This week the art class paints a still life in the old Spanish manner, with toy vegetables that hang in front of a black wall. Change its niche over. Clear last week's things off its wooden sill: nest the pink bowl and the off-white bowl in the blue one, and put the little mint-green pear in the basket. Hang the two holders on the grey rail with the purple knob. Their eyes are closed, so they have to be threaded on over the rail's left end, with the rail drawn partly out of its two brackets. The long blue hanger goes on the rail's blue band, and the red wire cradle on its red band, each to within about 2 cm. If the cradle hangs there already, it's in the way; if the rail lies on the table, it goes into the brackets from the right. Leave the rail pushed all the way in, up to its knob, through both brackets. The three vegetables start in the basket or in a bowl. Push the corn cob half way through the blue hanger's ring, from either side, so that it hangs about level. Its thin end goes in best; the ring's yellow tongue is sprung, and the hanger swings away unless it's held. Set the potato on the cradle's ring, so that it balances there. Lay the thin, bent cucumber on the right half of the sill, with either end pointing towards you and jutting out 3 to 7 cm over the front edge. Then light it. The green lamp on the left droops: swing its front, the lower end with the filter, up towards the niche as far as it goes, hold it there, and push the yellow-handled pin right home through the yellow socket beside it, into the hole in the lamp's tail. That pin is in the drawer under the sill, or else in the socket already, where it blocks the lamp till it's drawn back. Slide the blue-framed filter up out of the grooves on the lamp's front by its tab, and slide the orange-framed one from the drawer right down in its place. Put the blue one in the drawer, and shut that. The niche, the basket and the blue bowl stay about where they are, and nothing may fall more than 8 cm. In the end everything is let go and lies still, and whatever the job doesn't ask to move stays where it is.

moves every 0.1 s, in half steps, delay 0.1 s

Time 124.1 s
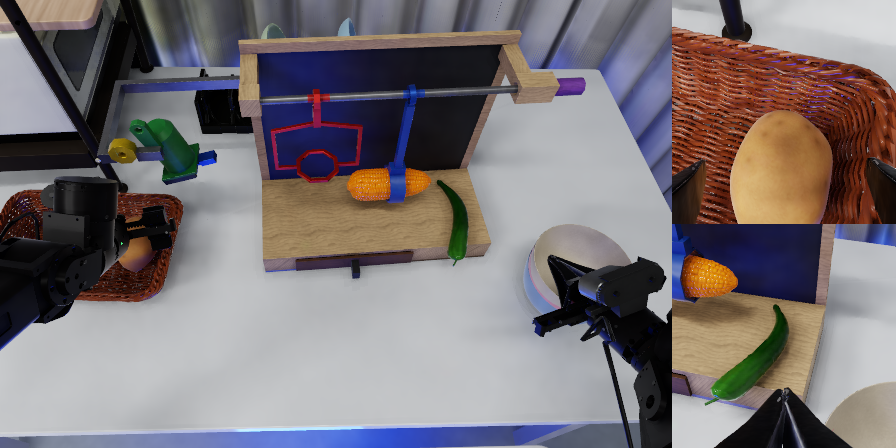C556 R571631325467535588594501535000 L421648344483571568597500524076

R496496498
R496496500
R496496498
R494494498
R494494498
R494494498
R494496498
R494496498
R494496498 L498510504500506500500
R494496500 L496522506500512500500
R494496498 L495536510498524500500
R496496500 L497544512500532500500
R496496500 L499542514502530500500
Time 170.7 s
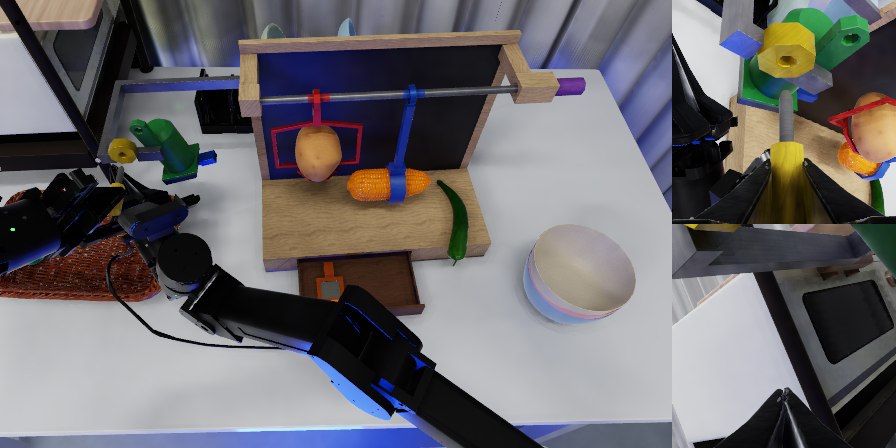C556 R422625355443463573561540568000 L438608330541548578571429507015

R496520502
R496520502
R496520502
R496520502
R496516502
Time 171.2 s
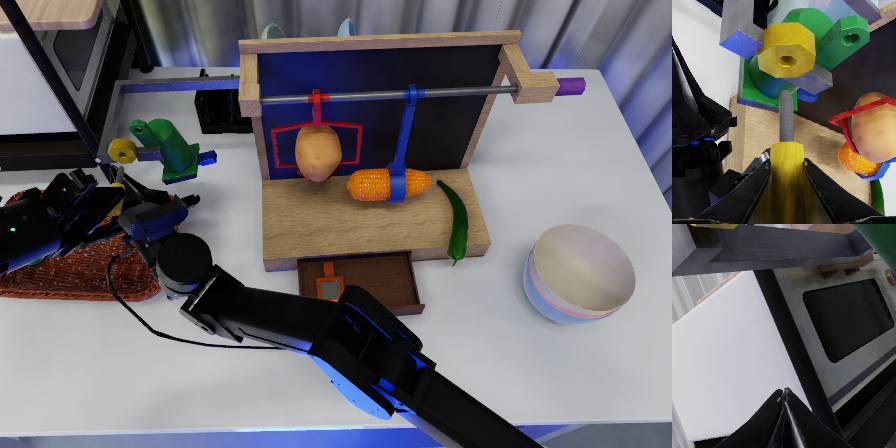C556 R421625355442463573561540568000 L438608330541548578571429507015

R498514502
R498510502
R498510502
R498510502
R500508502
R500510502
R500510502
R498508502
R498508502
R498508502
R498508500
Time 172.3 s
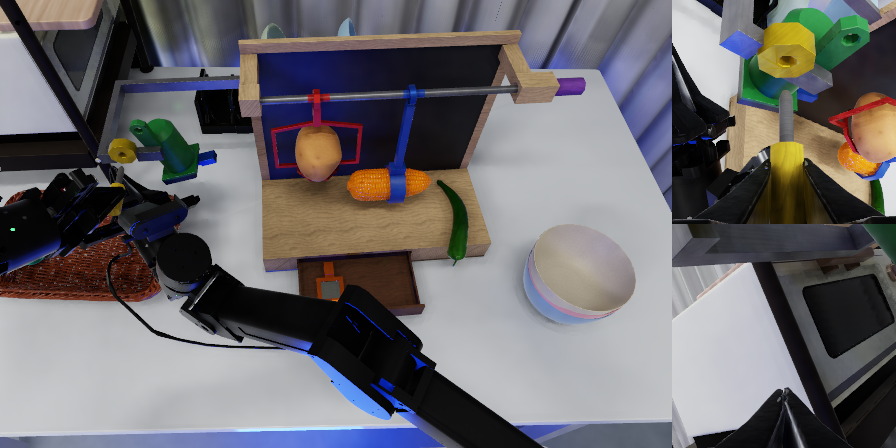C556 R421626355442464573561539568000 L438608330541548578571429507015

R500508500
R506510502
R512510505
R524500505
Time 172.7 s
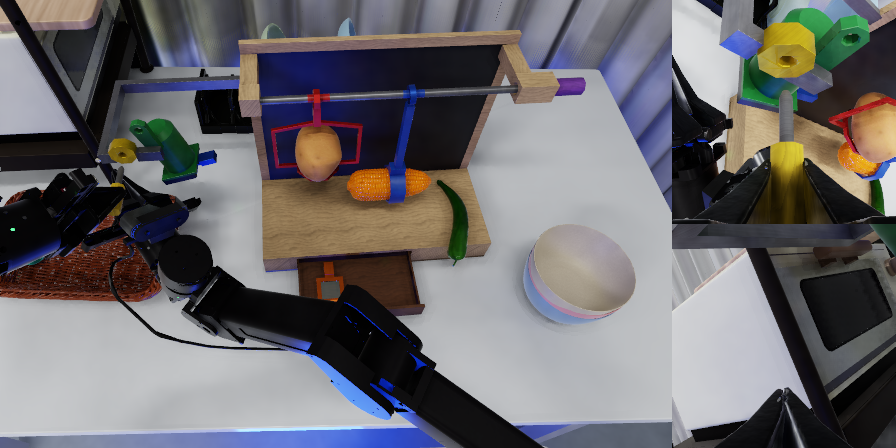C556 R422628355441466573562539568000 L438608330541548578571429507015

R534484506
R538476504502502504500
R538478502
R536486502
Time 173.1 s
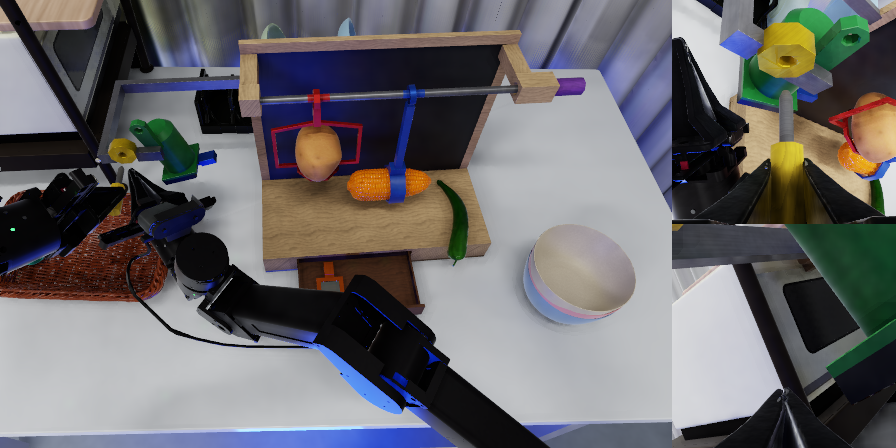C556 R427628356442466574563539567000 L438608330541548578571429507015

R536490504500502500500
R538492504500504500500
R538492504498506500500
R538494504498508500500 L500500502
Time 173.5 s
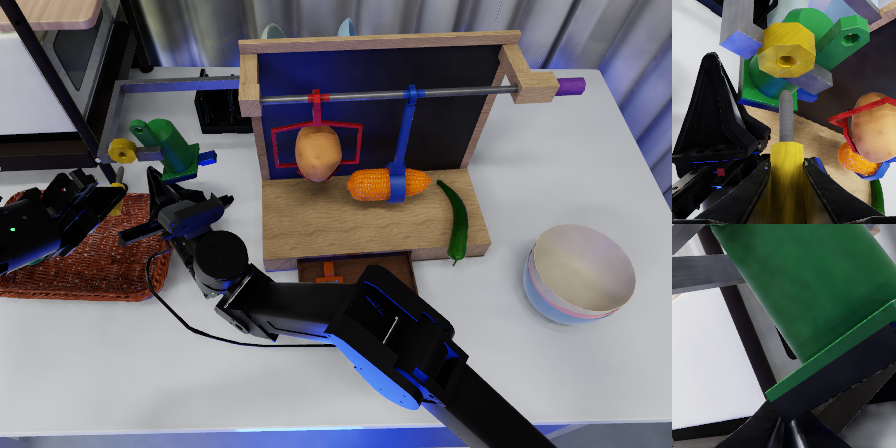C556 R434628357442467575564539566000 L438608330541548578571429507015

R538496506496512500500 L498498506
R542492508494516500500 L497498512
R544488508494516500500 L497496516500502500490
R544482508494518500500 L497492518
